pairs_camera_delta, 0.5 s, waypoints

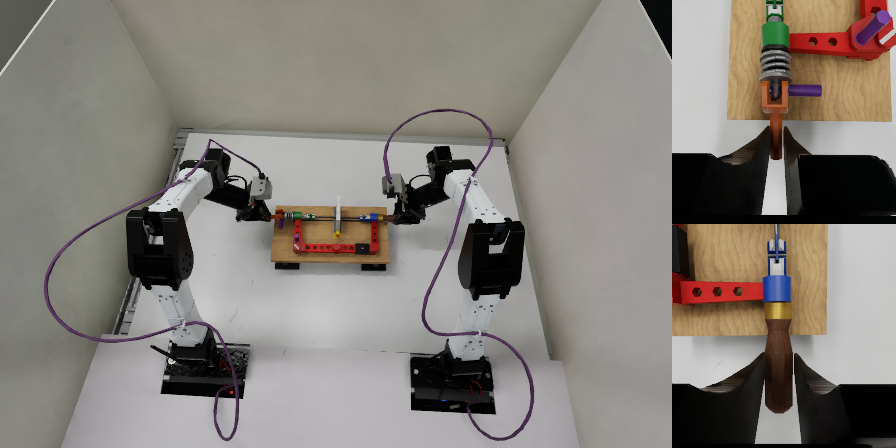R 168 -19 1013, -71 32 63, 3 -88 48, 26. L -189 -22 1010, 81 29 50, -1 87 -49, 11. Camera 984, 0 -47 -88

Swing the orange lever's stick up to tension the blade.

R: position x=+0 y=+0 z=+0 grip=-12 | L: position x=+6 y=-12 z=-18 rotation rx=+1.9 ry=+2.1 rz=-0.6 grip=-2
